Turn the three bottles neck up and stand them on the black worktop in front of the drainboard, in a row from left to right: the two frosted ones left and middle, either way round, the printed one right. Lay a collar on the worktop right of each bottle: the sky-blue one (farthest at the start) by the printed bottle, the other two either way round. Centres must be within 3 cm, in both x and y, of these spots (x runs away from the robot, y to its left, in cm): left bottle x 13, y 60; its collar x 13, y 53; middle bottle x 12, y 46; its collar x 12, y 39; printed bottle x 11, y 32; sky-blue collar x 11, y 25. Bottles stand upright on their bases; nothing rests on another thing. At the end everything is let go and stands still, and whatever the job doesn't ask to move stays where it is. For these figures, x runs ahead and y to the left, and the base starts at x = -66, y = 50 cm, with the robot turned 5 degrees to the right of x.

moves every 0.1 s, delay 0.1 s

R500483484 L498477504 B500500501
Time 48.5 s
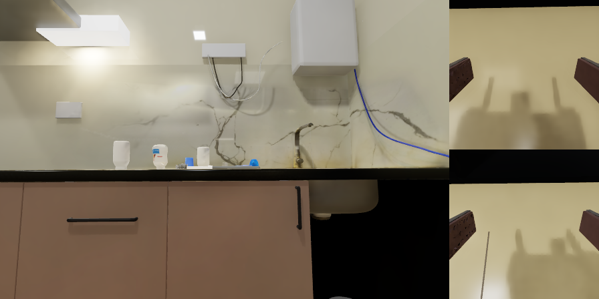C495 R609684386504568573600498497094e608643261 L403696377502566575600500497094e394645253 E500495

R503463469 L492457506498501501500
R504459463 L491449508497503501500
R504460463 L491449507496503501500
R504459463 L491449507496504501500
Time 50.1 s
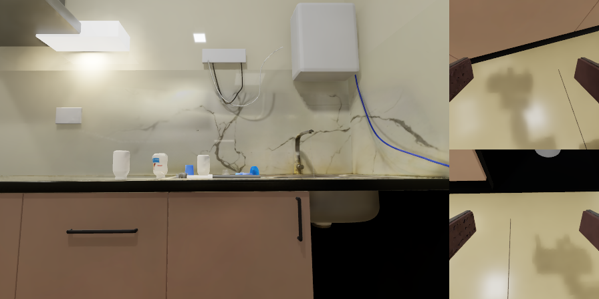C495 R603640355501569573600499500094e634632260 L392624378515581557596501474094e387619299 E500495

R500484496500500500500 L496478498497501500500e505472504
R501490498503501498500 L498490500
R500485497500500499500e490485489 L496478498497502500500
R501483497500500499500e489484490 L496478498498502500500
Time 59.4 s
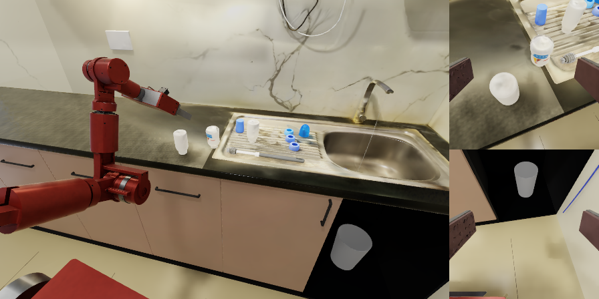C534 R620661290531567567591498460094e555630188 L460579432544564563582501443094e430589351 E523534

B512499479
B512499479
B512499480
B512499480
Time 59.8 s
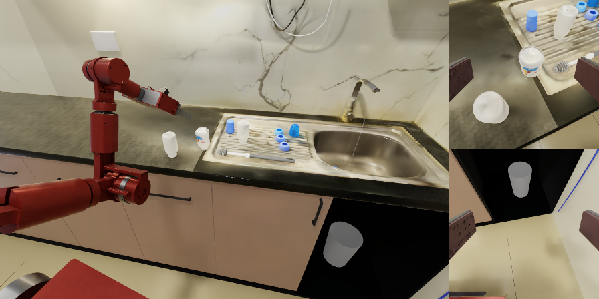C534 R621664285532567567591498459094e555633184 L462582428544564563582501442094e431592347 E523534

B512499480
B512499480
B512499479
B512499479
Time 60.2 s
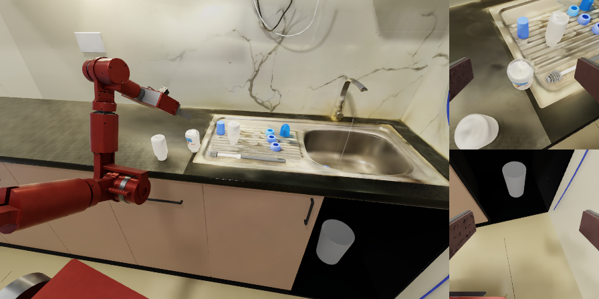C534 R621665286530567567592498461094e557634184 L460583427543564564582501443094e430593346 E523534

B512499479
B512499480
B512499480
B512499479
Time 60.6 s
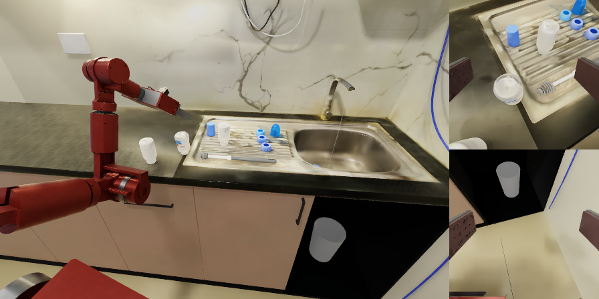C534 R620663286532567567591498459094e553632185 L461582429544564563581501442094e430591348 E523534

B512499479
B512499479
B512499480
B512499480
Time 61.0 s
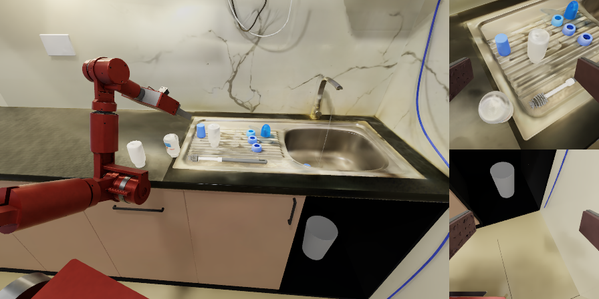C534 R621662286531567567591498459094e555631185 L461581429544564563582501442094e430590348 E523534

B512499480
B512499479
B512499479
B512499479
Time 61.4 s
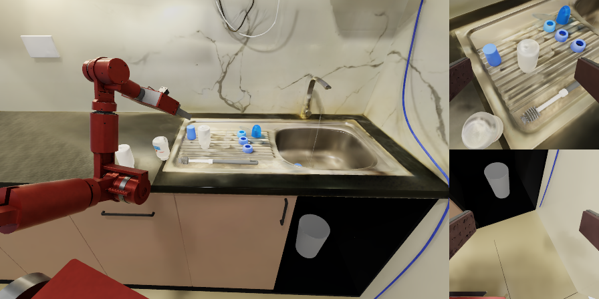C534 R624663287531567567591498459094e558632186 L465582429544564563582501442094e434591349 E523534

B512499480
B513499480
B513500480
B513500479
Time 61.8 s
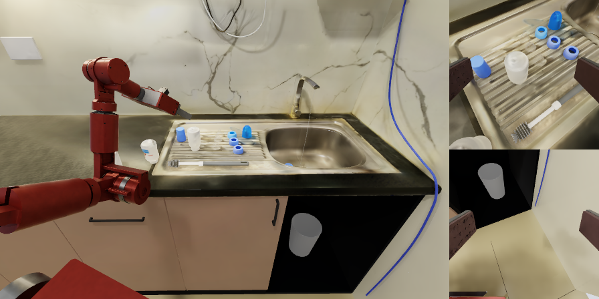C534 R620661286531567567591498459094e554630185 L460579429544564563582501442094e429589348 E523534

B512500479
B512499479
B512499480
B512499480
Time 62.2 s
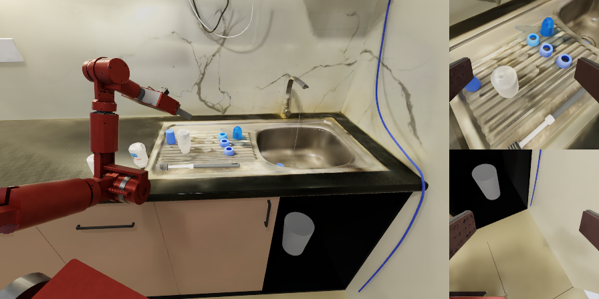C534 R620659287531567567591498459094e554628186 L461578430544564563582501442094e430587349 E523534

B512499479
B512499479
B512499479
B512499479
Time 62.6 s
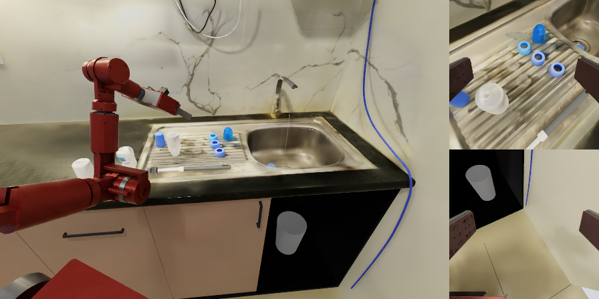C533 R619660285532567567591498459094e553629184 L461579429544564563581501442094e429588348 E523534

B512500480
B512500480
B509500485
B506500491
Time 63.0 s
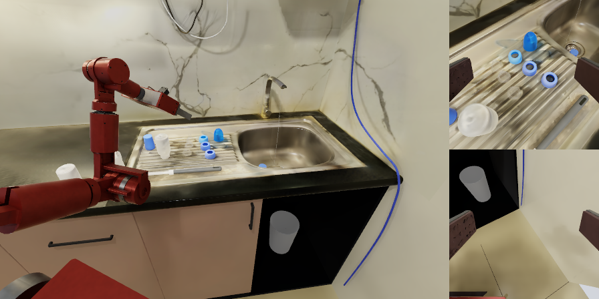C535 R621662285531567567591498459094e555631184 L462581428544564563582501442094e430590347 E523534

hold
hold
hold
hold
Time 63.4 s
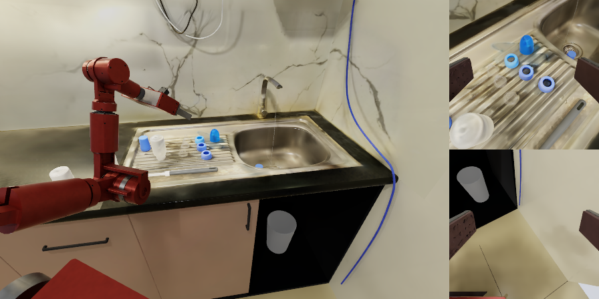C534 R620662287530567567592498461094e556631185 L458581427543564564583501444094e429590346 E523534

hold
L502504503499498499500e501501499
L507517512496493499500e503504497
L513534521493487500500e505508496
L518548525493484501500e507511493
L520556525494483503500e508513492
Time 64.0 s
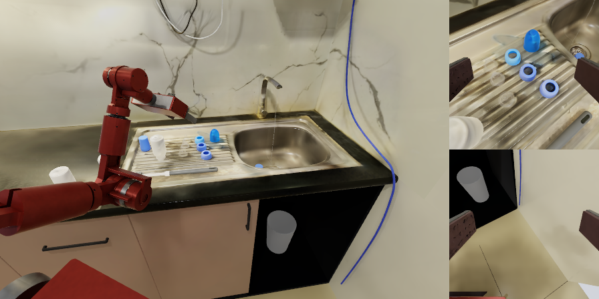C534 R620662287530567567592498461094e556631185 L463594435532569565591495459094e430593344 E523534

L520558522497483504500e509513491
L519552518500486504500e508513491
L516541511501491503500e506510493
L510524506501495502500e504505496
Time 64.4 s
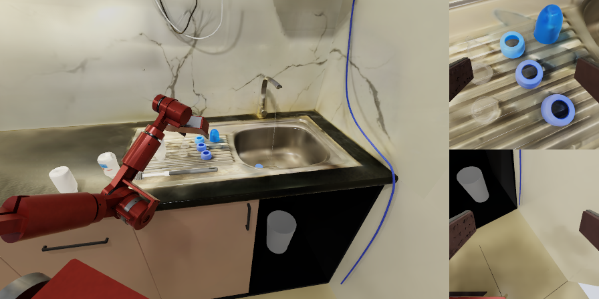C534 R620662287530567567592498461094e556631185 L471616443515572568598499479094e433598341 E523534

L504509502e502501498
hold
hold
hold
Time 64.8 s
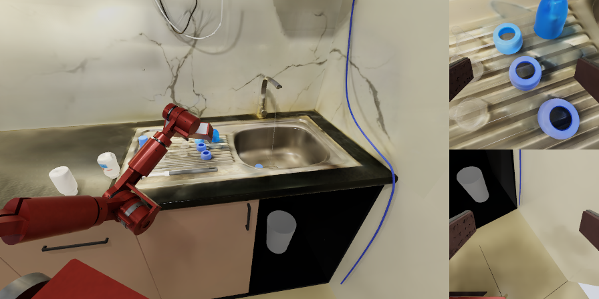C534 R620662287530567567592498461094e556631185 L471618443514572568598500481094e434599340 E523534

hold
L501505503500500500471
L501510505500500500471
L502512506500500500486
L501507504
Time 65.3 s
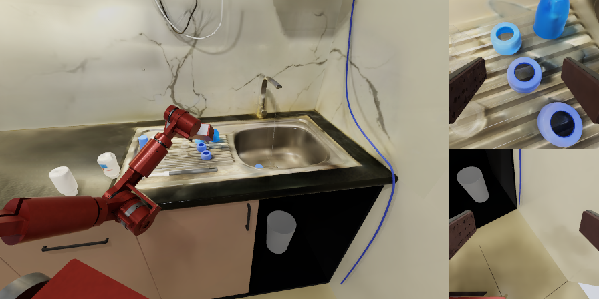C534 R620662287530567567592498461094e556631185 L472621445514571569598500480067e434599340 E523534

L501507503
L501511504
L501513505
L501513505
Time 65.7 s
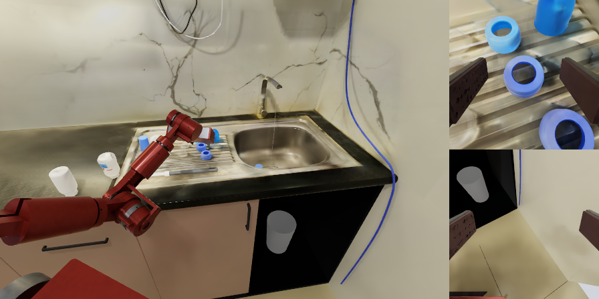C534 R620662287530567567592498461094e556631185 L473625447514571569598500480066e434600340 E523534

L501511504
L500505502500500500460
L500500500500500500460
L500499500500500500473
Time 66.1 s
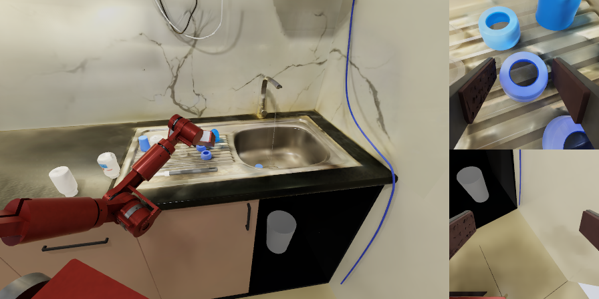C534 R620662287530567567592498461094e556631185 L473628448514571569598500480042e434600340 E523534

L500500500500500500481
L500500500500500500481
L500499500500500500481
L500482500
L500463500
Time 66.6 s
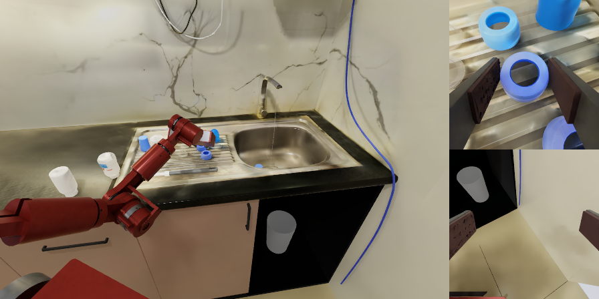C534 R620662287530567567592498461094e556631185 L472627447513572568598500481042e434598341 E523534

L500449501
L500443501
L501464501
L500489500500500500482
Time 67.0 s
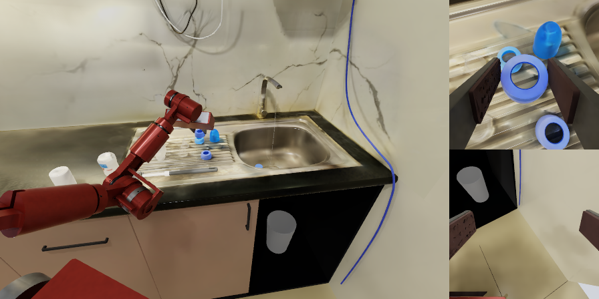C534 R620662287530567567592498461094e556631185 L473606448514571569598500481028e436590344 E523534

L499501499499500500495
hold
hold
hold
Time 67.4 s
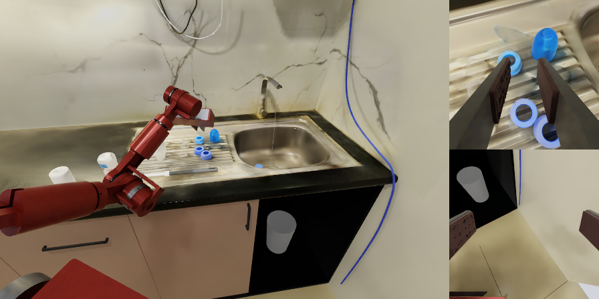C534 R620662287530567567592498461094e556631185 L473607448514571569598500480023e436589345 E523534

hold
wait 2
L500500500500500500540
L500500500500500500540
L500500500500500500527
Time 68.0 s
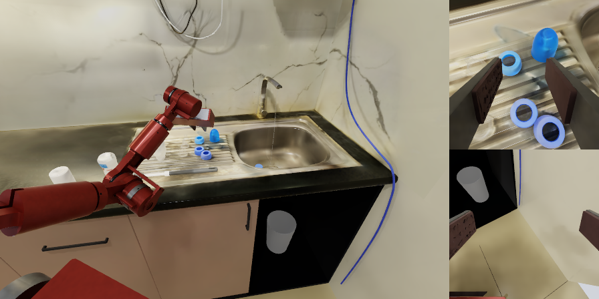C534 R620662287530567567592498461094e556631185 L473607448514571569598500480059e436589345 E523534

L500499500500500500507
hold
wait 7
L500501500500499500500e501499500
L501505498498496500500e504498499
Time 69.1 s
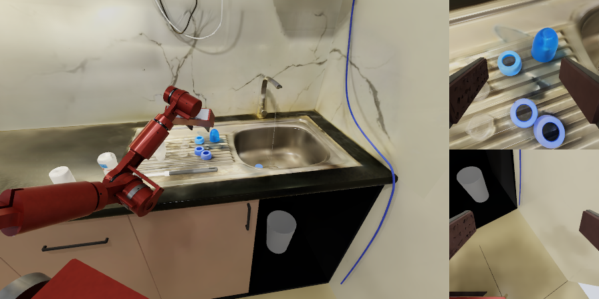C534 R620662287530567567592498461094e556631185 L473607448514572569598500481065e437588345 E523534

L503510495496493499500e507496499
L504513493496490499500e510495498
L503516492496486500500e513494498
L503516490496484501500e515492498
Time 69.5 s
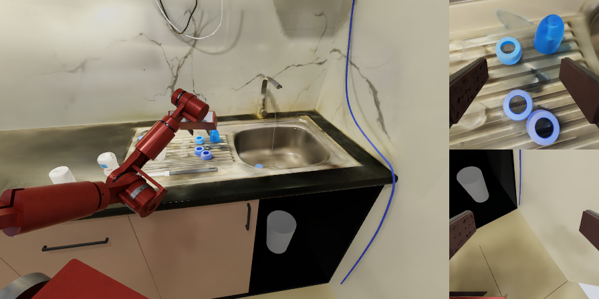C534 R620662287530567567592498461094e556631185 L474614445504576565600497497065e440587344 E523534

L502513489497483501500e517491497
L500510489499482502500e517490496
L499507489500482502500e516491496
L498504489502483502500e516491495
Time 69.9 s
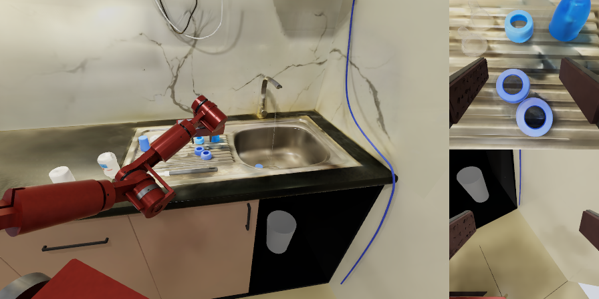C534 R620662287530567567592498461094e556631185 L474619440486578561597499524065e447584343 E523534

L498500491504484502500e515492495
L497498492505486502500e513492496
L497496494505489502500e511493496
L498497495504491502500e509493497
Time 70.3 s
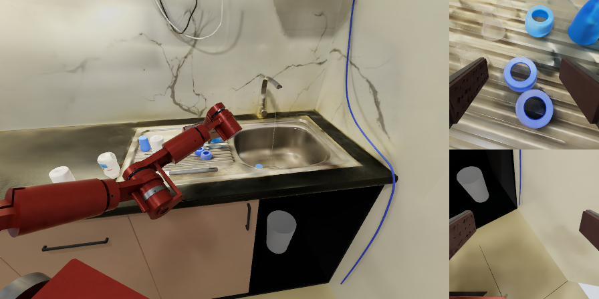C534 R620662287530567567592498461094e556631185 L472619437471573561590500543065e452581341 E523534

L499497497502495501500e506494498
L500498499e502497499
hold
hold
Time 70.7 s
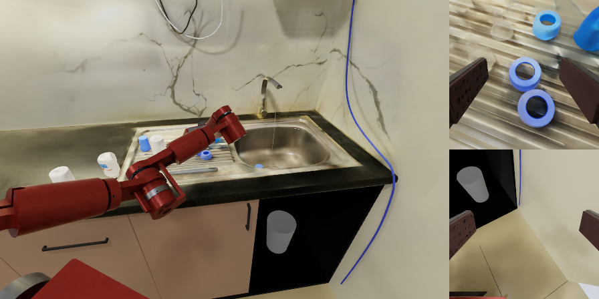C534 R620662287530567567592498461094e556631185 L472618436467572561588500547065e454580341 E523534

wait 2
L499505503
L498510505
L498512505
L499507503
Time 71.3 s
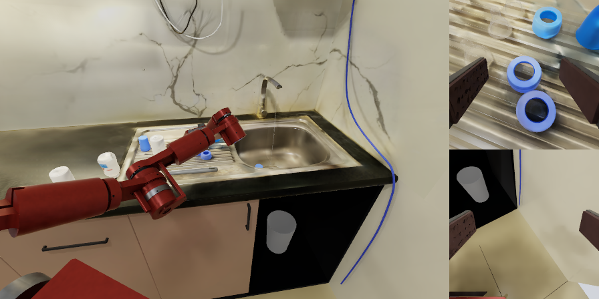C534 R620662287530567567592498461094e556631185 L472621438468572562588499547065e454580341 E523534

L499507503
L498511504
L497513505
L497513505e495498504
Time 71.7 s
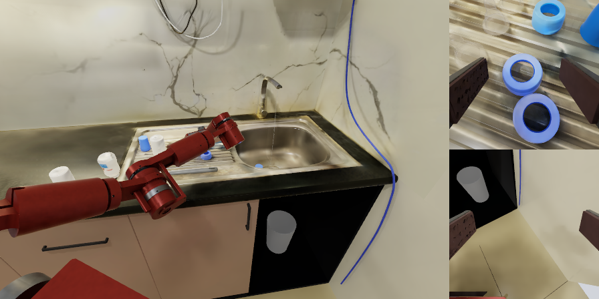C534 R620662287530567567592498461094e556631185 L471626439468572562588499547065e453579341 E523534

L498511504e495498504
L498505502500500500460
L500500500500500500460
L500499500500500500473
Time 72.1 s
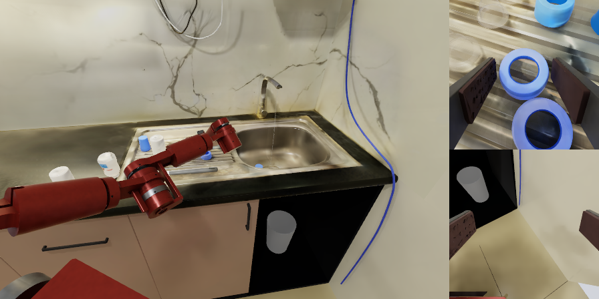C534 R620662287530567567592498461094e556631185 L470629440467572561588500547039e452579342 E523534

L500500500500500500484
L500500500500500500485
L500499500500500500485
L499481500
L500464500
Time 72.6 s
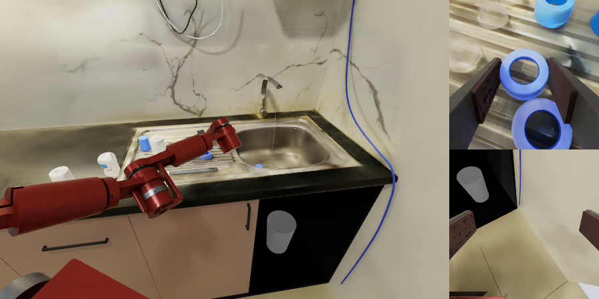C534 R620662287530567567592498461094e556631185 L470627440467572561588500547039e452577342 E523534

L501450501
L500444500
L500465500
L500490500
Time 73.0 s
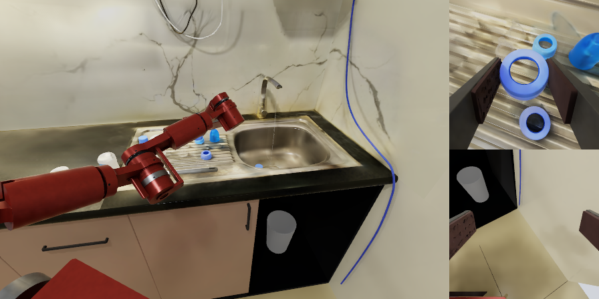C534 R620662287530567567592498461094e556631185 L471607440467571562588499547039e453570344 E523534

hold
hold
hold
L501500498e500502499
L503502490501498501490e501509498
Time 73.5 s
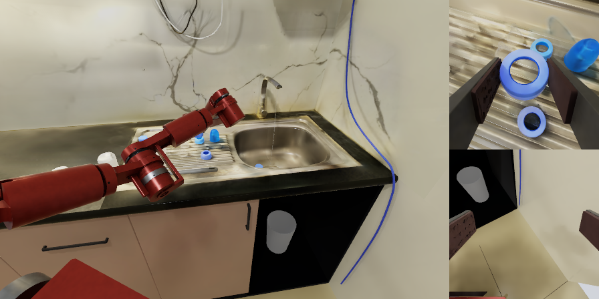C534 R620662287530567567592498461094e556631185 L470608440467572561588500547039e453571343 E523534

L505505478501496502490e501517496
L508508466501496502490e501526494
L510512456501496502490e500532491
L509515447501495502490e501535488
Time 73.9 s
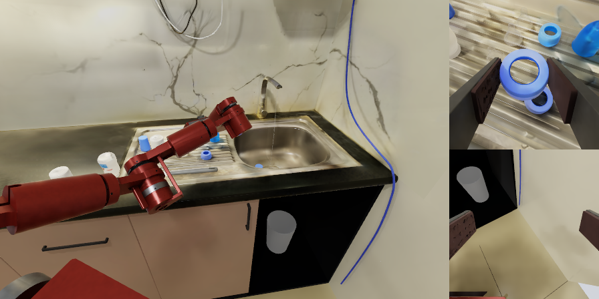C534 R620662287530567567592498461094e556631185 L473611426462570560585501553039e453580341 E523534

L508516440501495501490e500536485
L505518435500495499490e499536484
L501518434499495499490e498534483
L498516438498496499490e499530483
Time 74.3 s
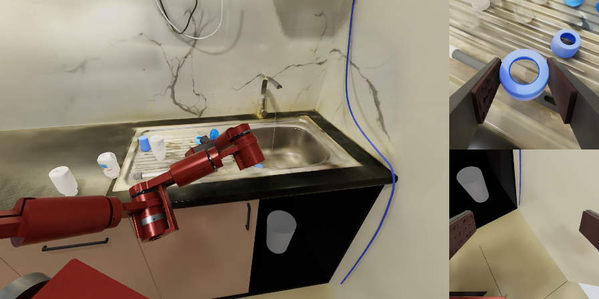C534 R620662287530567567592498461094e556631185 L475618400457570558580500560039e453594335 E523534

L496514446498497498490e498526484
L495511458e498520487
L496506475e498511492
L499502491e500503497
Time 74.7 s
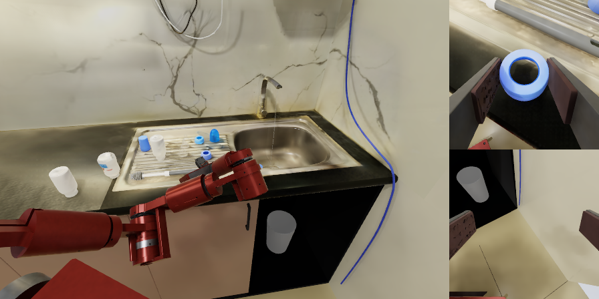C534 R620662287530567567592498461094e556631185 L474622382457572555579500562039e452602330 E523534

hold
hold
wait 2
L499505500
L499511501
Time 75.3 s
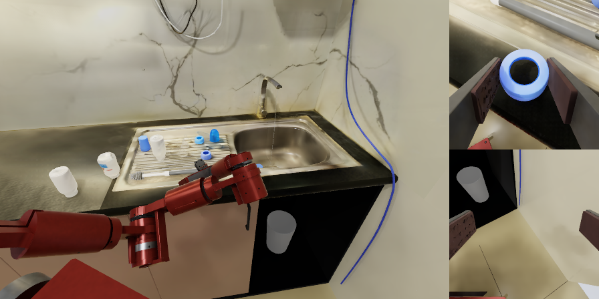C534 R620662287530567567592498461094e556631185 L474623381457572555579499562039e452604329 E523534

L500514501
L500509500
L500505500
L500505500
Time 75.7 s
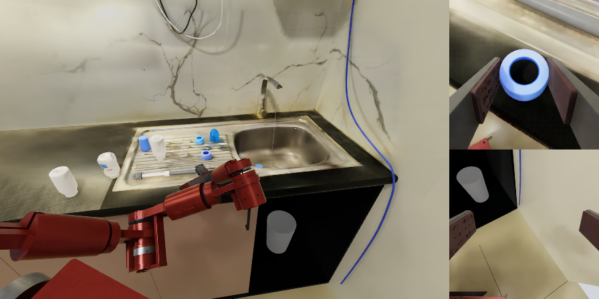C534 R620662287530567567592498461094e556631185 L474627382458572555579499562039e451606328 E523534

L500503500500499500515
L500500500500499500515
L500500500500500500507
hold
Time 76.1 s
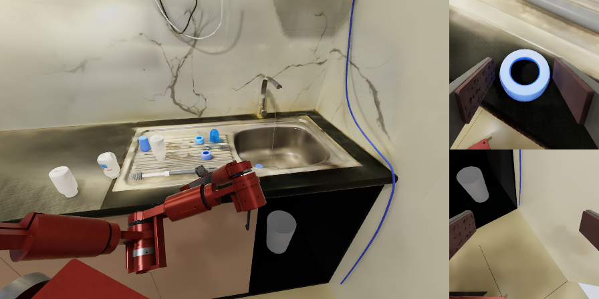C534 R620662287530567567592498461094e556631185 L474628382457572555578499562053e452605328 E523534

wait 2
L503482496
L506465492
L505475495
L502493499
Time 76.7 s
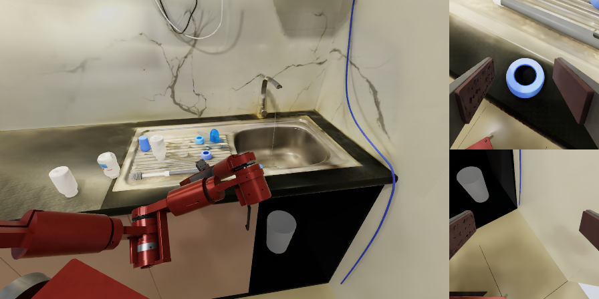C534 R620662287530567567592498461094e556631185 L476619380457571556579499562053e454602329 E523534

hold
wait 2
L500500502e500499501
L502500510500501499500e499498502
L504501521500503499500e498497503
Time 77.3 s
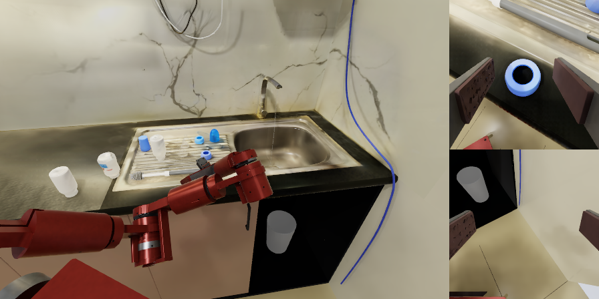C534 R620662287530567567592498461094e556631185 L476619381458572555579499561053e454601329 E523534

L504501532500505499500e497496505
L504500541500506498500e496494506
L503499548501507498500e495493507
L501499554502508499500e495492508
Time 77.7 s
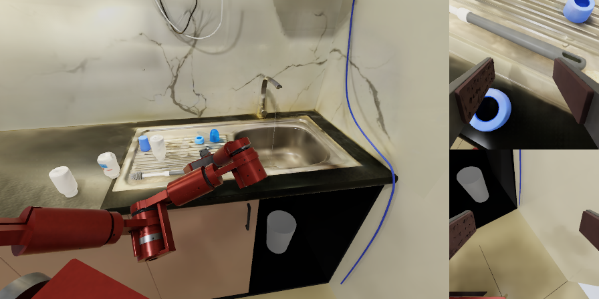C534 R620662287530567567592498461094e556631185 L478620398465573559584497554053e453599332 E523534

L499499558503508500500e494491509
L496497559503509500500e494491509
L493496559503510501500e494491508
L491497558504511502500e494491508
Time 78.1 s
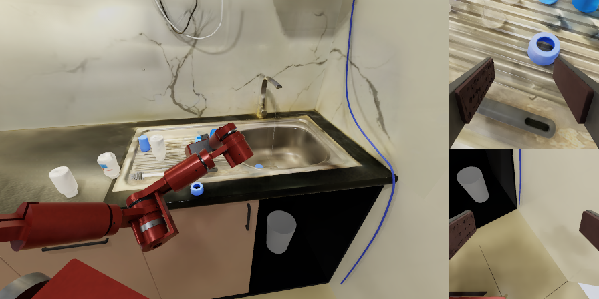C534 R620662287530567567592498461094e556631185 L477619423473570566591496541053e450596335 E523534

L490497555504511502500e494491508
L489498551504510502500e495491507
L490497545504510502500e495491507
L491498538503509502500e495492506
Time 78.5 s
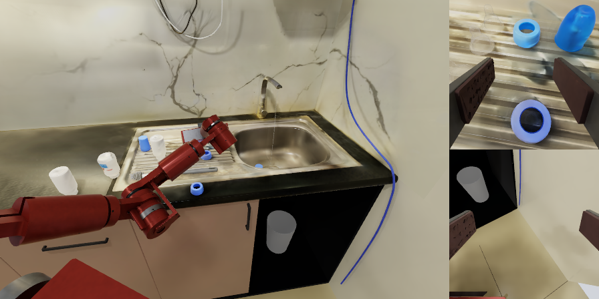C534 R620662287530567567592498461094e556631185 L473619445482565574597498525053e448593338 E523534

L491498532503508502500e496492505
L493498525503507502500e497495503
L495499517502505501500e498496503
L498499510e499497502
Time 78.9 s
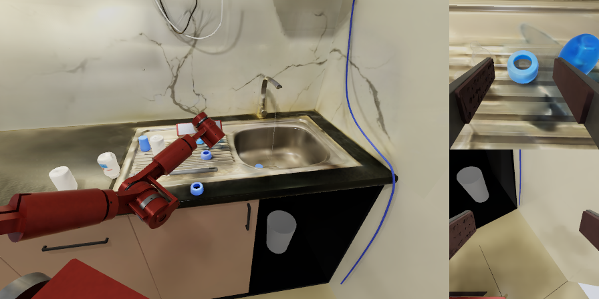C534 R620662287530567567592498461094e556631185 L470618456489562578599500515053e447591340 E523534

L499500504e500498501
hold
hold
hold
